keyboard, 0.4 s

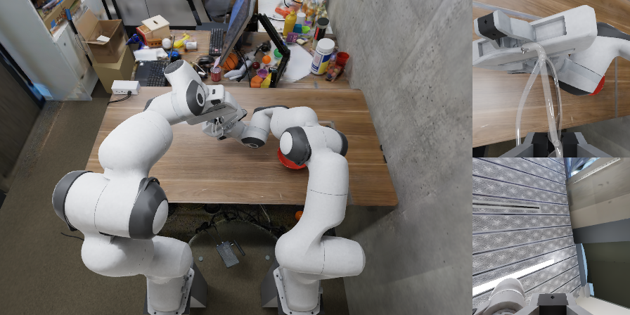R -99 872 763, -67 -74 0, -73 67 -14, 0. L -62 810 663, 43 91 0, 91 -43 0, 10. Camera 1176, 1 85 53, 100 -1 0

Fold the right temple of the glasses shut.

R> a21 f6 s31 i1 e2 L> x10
